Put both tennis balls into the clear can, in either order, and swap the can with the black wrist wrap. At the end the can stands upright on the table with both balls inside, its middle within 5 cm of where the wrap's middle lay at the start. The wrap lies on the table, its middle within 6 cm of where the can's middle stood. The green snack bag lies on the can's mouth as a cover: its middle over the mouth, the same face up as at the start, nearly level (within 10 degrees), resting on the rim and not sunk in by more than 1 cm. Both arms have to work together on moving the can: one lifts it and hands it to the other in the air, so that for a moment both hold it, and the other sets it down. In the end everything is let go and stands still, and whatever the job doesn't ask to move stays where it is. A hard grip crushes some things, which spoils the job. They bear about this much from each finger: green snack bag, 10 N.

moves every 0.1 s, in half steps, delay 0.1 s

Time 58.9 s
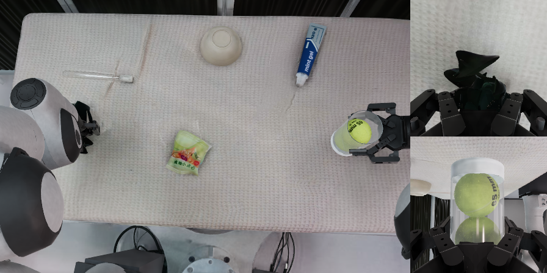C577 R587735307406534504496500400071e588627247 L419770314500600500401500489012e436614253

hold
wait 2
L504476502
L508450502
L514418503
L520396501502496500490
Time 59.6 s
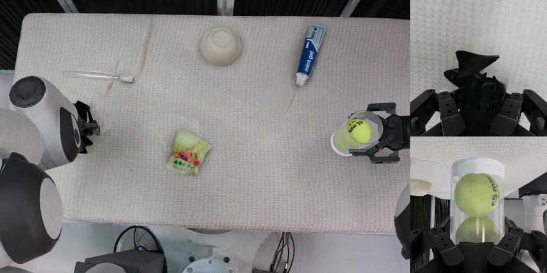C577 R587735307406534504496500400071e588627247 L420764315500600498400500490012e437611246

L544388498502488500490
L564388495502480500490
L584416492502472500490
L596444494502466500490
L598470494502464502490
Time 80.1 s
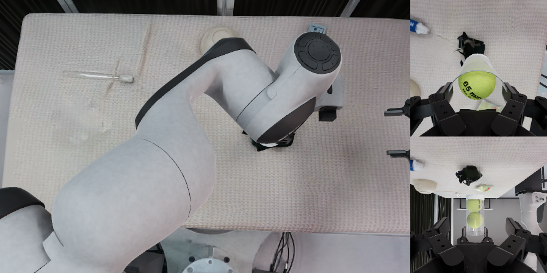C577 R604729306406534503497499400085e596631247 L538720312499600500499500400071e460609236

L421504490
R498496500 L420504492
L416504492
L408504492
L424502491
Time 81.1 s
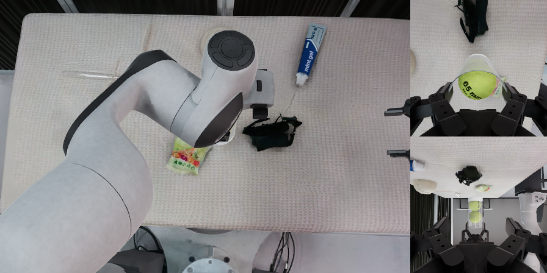C577 R604729306406534503497499400085e596631248 L508722314499600499499499400071e450606226

L420504494
L412504494500506498490
L428504493
L426504493
L422504494502506498490
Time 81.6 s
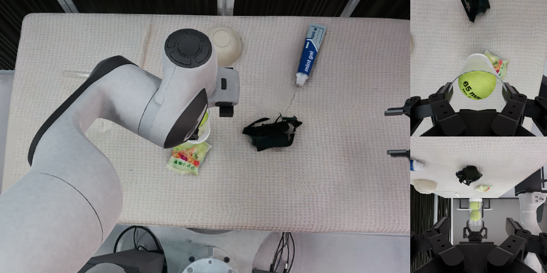C577 R605729306406534503497499400085e596631247 L494723315499600499499499400071e446605221

L412504494502506498490
L428504495502506498490
L424504495502506498490
L420504496502506500490
L410504498502508500490
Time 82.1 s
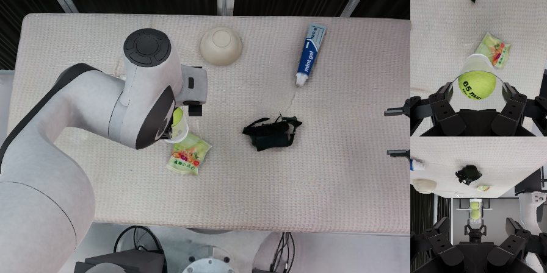C577 R604729306406534503497499400085e596631247 L478724316500600499500499400071e443605217

L426504497502508500490
L422504498502508502490
L418504498502508502490
L408506500502508502490
L424504499502508502490
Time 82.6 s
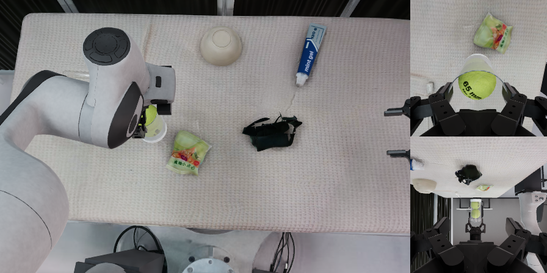C577 R604728306406534503497499400085e595631247 L463725316502600498500498400071e440605215

L420504500504508504490
L416506500504508504490
L408506500502508504490
L424506497502508502490
L420506500502508502490
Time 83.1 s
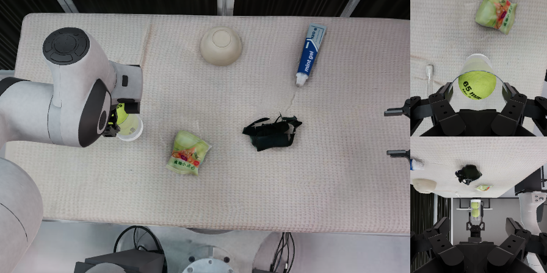C577 R604728306406534503497499400085e595631247 L449725317501600499500499400071e438605214

L418506500502508502490
L408508500502508504490
L428508499500508504490
L426516501500508504490
L424526503500508504490
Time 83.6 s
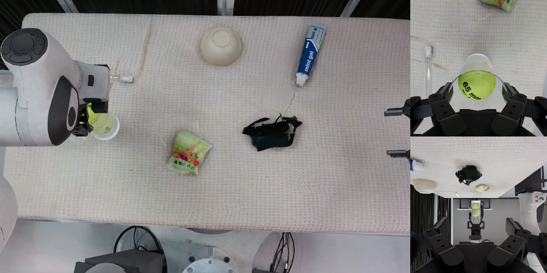C577 R604729306406534503497499400085e595631247 L435726318502600500501500400071e437605215

L424532503500508504490
L430546503500508504490
L444554503498508504490
L458556504498510504490
L468548503498510504490
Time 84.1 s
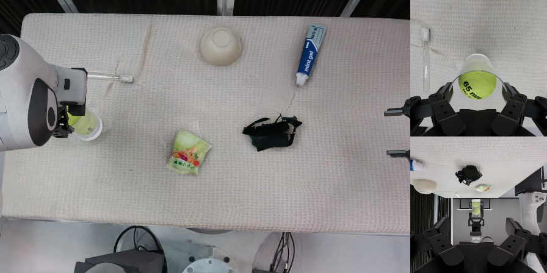C577 R604729306406534503497499400085e595631247 L424733318501600501500501400071e436605219

L476544503498508504490
L482538503498508502490
L486534503498508502490
L488530503498506502490
L490524502500506500490
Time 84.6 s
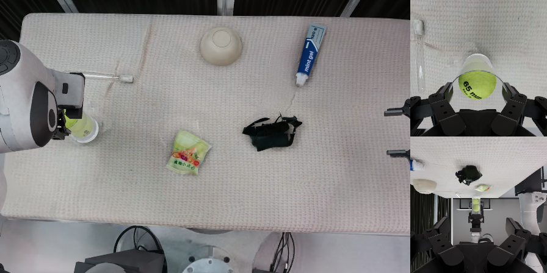C577 R604729306406534503497499400085e595631247 L421738318500600500499500400071e436605225

L494522502500506500490
L494524500500506500490
L496526500
L498524500
L498518500
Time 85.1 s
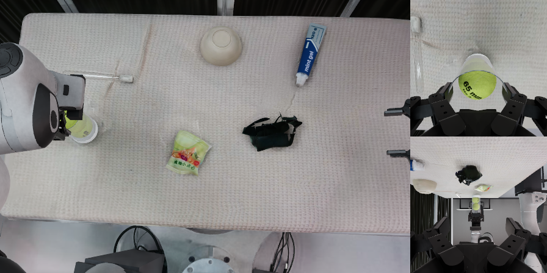C577 R604729306406534503497499400085e595631247 L421740318499600500499500400071e436606227

L498514500
L500510500
L500510500
L500510500500506498514
L500508500500504498514
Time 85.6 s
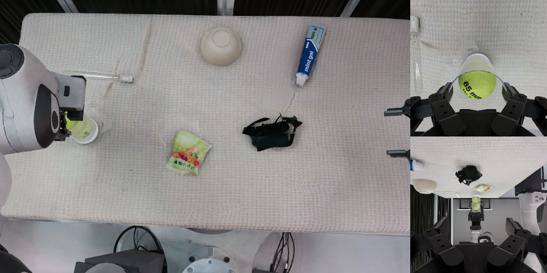C577 R604729306406534503497499400085e595631247 L421741319500600500498500400071e436606228

L498506500500502500514
L498504500500502500508
hold
hold
hold
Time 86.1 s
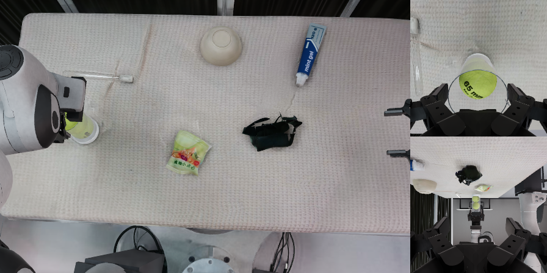C577 R604729306406534503497499400085e595630247 L420742319500600500496500400085e436606228

hold
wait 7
R478504497500504492460 L500474500
R456508494497506484460 L500450500
R427510489495510476460 L514430497
R407506486493512472460 L528416495
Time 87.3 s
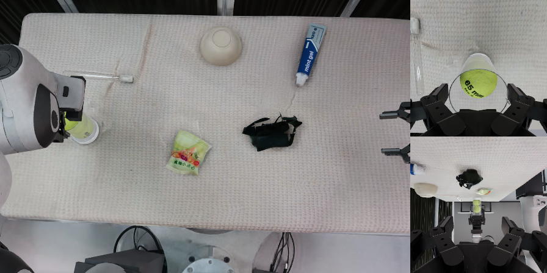C577 R601732306408540504495499400064e592627245 L420739319501600501496501400085e436606226

R403500482491514470460 L536416490
R403496478491516470467 L557436487
R407496476491516470477 L577458484496498504500
R409496474491518472486 L593478482496498504500
R433494479493514480495 L577490480494498504500
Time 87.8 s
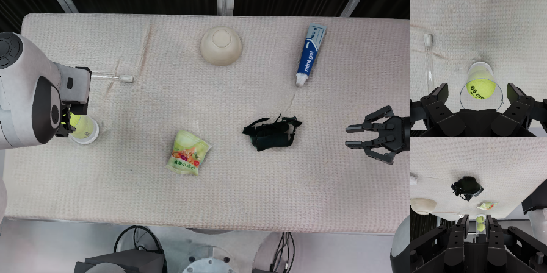C577 R582735304420559508487495401022e579615232 L432730320502600502495502400085e437605219

R431494481493514478500 L577502476494498504500
R431498483493516476500 L579508476496500502500
R421502486493516472500 L589512478496502500500
R433496487495512480500 L573510483
R429494489495512480500 L573524487500504498460
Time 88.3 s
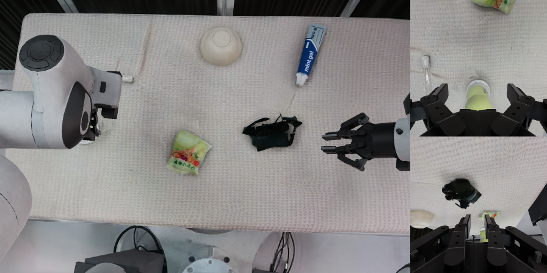C577 R569737301430571510480494402022e573609220 L446732317502600500491500400083e439605219

R429496489495514476500 L572538491500506496460
R423500489493516472500 L580552490498510496460
R436496493495514480500 L564546491498508498462
R432496491495514480500 L564552495498512496471
R434498493495514478500 L566558495498514494480
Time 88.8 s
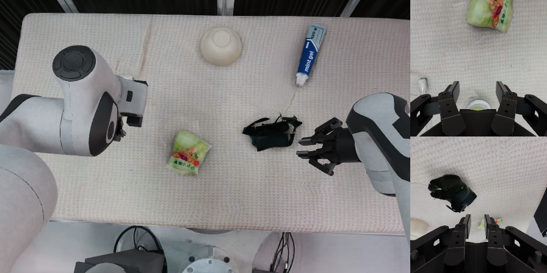C577 R557739299443581511472494404022e569606211 L457740316505600499486500401040e442605225

R426502493495516474500 L572564495498518494489
R438498495495512480500 L558552495498516496500
R430500493495512478500 L562556495498516496500
R428502493495514474500 L566558497498518494500
R422504492493514470500 L570562499500518494500
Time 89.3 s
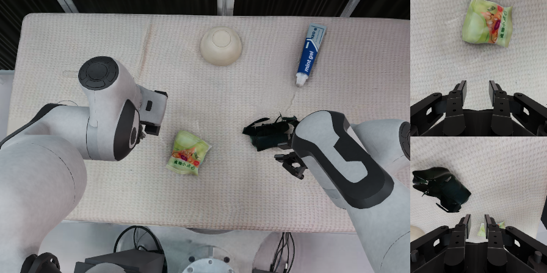C577 R544741297458590512464496407022e565605206 L468750314509600498476500403034e446607234

R411508490493514468500 L564556501498516496500
R407510490493514470500 L556546503498514496500
R410512492493514470500 L546536506498512498500
R418520500495514476500 L534522508500508498500
R430528507495512482500 L524510509
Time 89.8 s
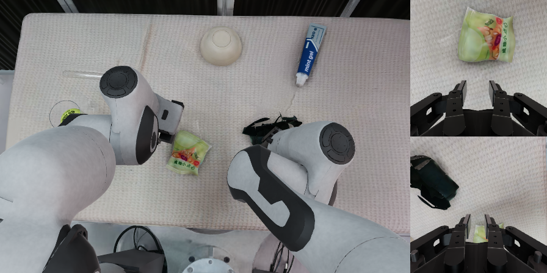C577 R529743294475596511458499409022e561605206 L474758313510599496470500405034e450609241

R442534511495510488500 L520504507
R455536514496508490500 L518500507
R461530520496506494500 L516498505
R463526524496504496500 L516498505
R465522524 L516500503
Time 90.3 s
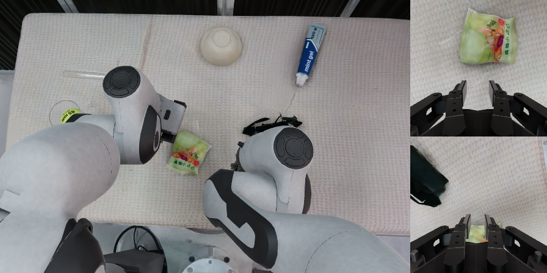C577 R522747293481598510455501411022e558606210 L475758314511599497469500405034e451610242

R467522524 L512500501
R469522521 L506502500
R469522521
R469522521
R471518521
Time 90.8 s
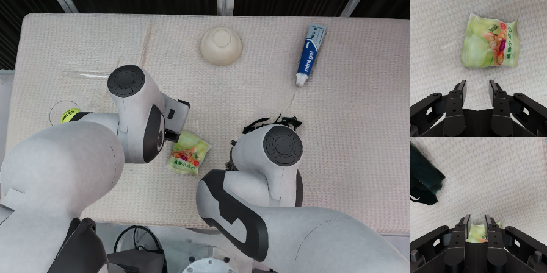C577 R519750294481598510455501411022e556607214 L477758314511599497468500405034e451610243

R475514519
R479510519
R481508517
R483506517
R483506517
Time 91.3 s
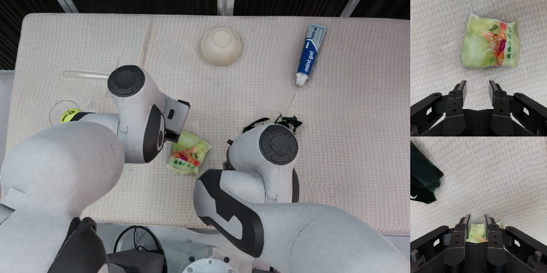C577 R518750295482598510455500411022e555608216 L477758314511599497468500405034e451610243

R485508515
R490508510
R496506506
hold
R504498500
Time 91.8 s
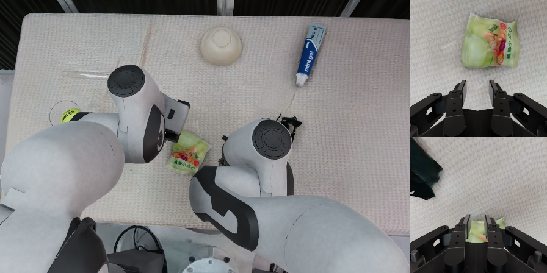C577 R515752296481598509454500411022e554608218 L477758314511599497468500405034e451610243

R506496500
R506496498
R504496498
R502496498
R502496496
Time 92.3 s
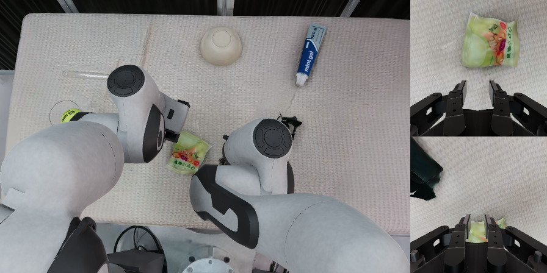C577 R516752297481598509454500411022e554609219 L477758314511599496469500405034e451610243

R502496496
R502496496
R502496496
R502496498
R502496496
R504498496
R504498496
R502500496
hold
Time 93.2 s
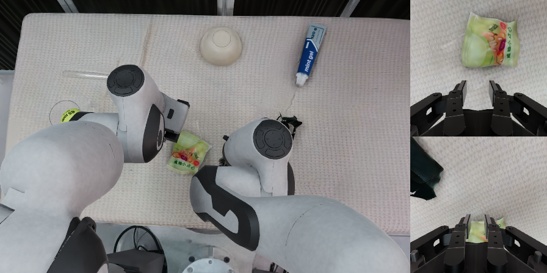C577 R516751296482598509454500411022e554608218 L477758314511599496469500405034e451610243

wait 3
R486512507 L502512496
R472524511 L502524496
R459542518 L504536494
R451558522 L504546494
R457556522 L504542498
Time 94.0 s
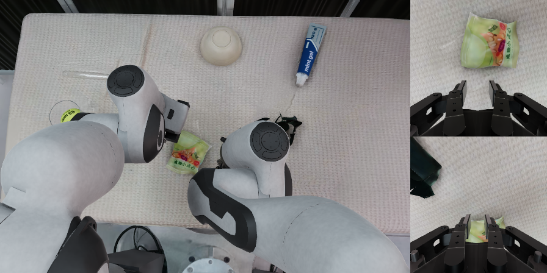C577 R512754296482598510455501411022e553610221 L477760313511599495470499405034e452611244

R465562522 L502542502
R475562519 L500540506504506500500
R481558519 L500538508504506500500
R483548517 L500532508504506500500
R483544515 L500530510504506500500
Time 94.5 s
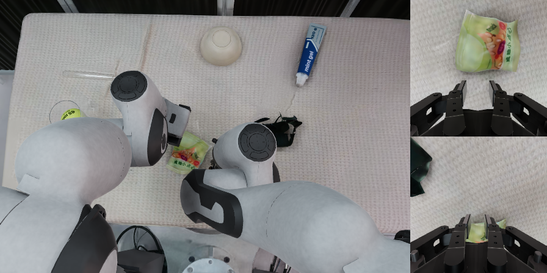C577 R510762297482598510455501411022e550613229 L477765312511599494470498405034e453612247

R485540515 L503528512504506500500
R487538515 L503528512504504500500
R489536515 L503528512504504500500
R489536515 L501528512504504500500
R491538514 L501530512504504500500
